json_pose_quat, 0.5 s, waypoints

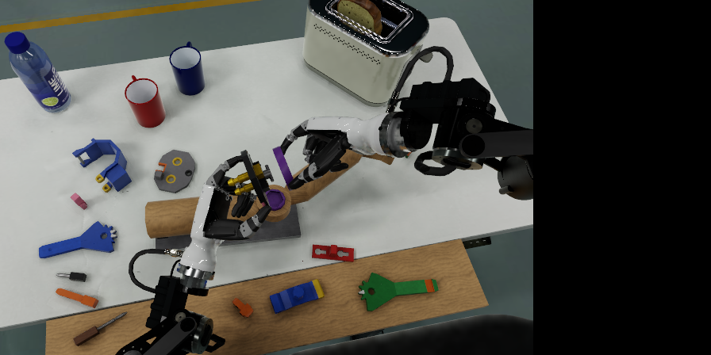R 407 -55 281, -17 96 -21, 91 7 -41, 65, tips -59 113 179, -61 194 192, -64 126 142, -82 132 131, -102 138 120. L 399 -7 263, 4 -76 64, 99 14 9, 80, tips 18 105 182, 16 216 187, 28 136 142, 50 141 136, 71 145 129. Camera 98 30 867, 46 -8 -89, -17 -99 0
{"right": {"position": [0.407, -0.055, 0.281], "rotation": [0.556, -0.618, -0.473, -0.291], "gripper": 0.065, "thumb": [-0.059, 0.113, 0.179], "index": [-0.061, 0.194, 0.192], "middle": [-0.064, 0.126, 0.142], "ring": [-0.082, 0.132, 0.131], "little": [-0.102, 0.138, 0.120]}, "left": {"position": [0.399, -0.007, 0.263], "rotation": [0.696, 0.307, 0.289, -0.581], "gripper": 0.080, "thumb": [0.018, 0.105, 0.182], "index": [0.016, 0.216, 0.187], "middle": [0.028, 0.136, 0.142], "ring": [0.050, 0.141, 0.136], "little": [0.071, 0.145, 0.129]}}

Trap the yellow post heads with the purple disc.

{"right": {"position": [0.406, -0.048, 0.284], "rotation": [0.559, -0.615, -0.473, -0.293], "gripper": 0.021}, "left": {"rotation": [0.696, 0.307, 0.288, -0.582], "gripper": 0.037, "thumb": [0.018, 0.104, 0.182], "index": [0.017, 0.215, 0.187]}}
